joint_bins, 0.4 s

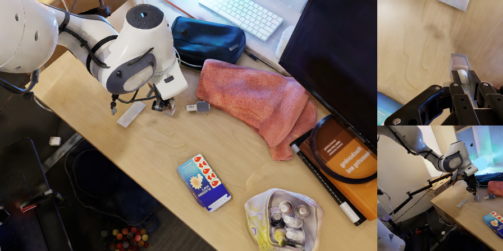R joints 21 28 -7 -119 1 151 57, 590 145 88, 7 -1 -100, 70 72 4, 17. Camera 423 -293 923, 20 38 -90, 89 -46 0

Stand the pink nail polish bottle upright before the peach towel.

131 134 126 129 122 130 128 0
